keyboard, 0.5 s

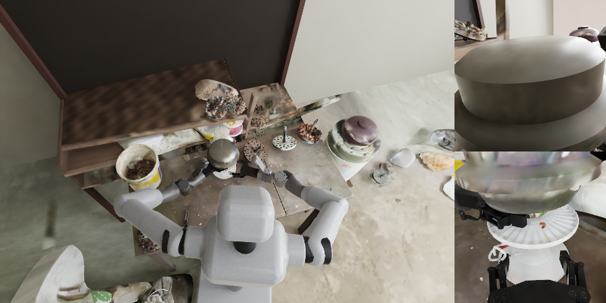R 44 1268 672, -91 17 37, 38 0 93, 72. L -13 1217 696, 76 -3 64, 64 0 -76, 72. Camera 1324, 0 85 52, 100 -1 0

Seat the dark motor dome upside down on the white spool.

R> a32 f3 w13 x1
